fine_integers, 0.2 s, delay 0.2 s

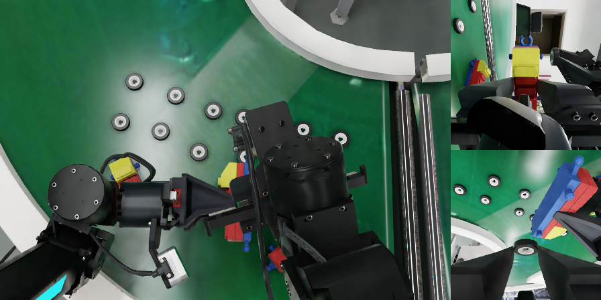R 450 0 186, 48 29 -83, -51 86 1, 27. L 414 29 132, 22 -98 -1, 1 -1 100, 31. Camera 328 19 750, 24 6 -97, 24 -97 0
45005,-6,18597,-6707,24776,2160,2702,41385,2886,13245,15706,1804,1685,3117

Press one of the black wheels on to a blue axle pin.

44621,1499,18444,-6864,24772,2086,1432,41363,2883,13225,15708,1801,1673,1640
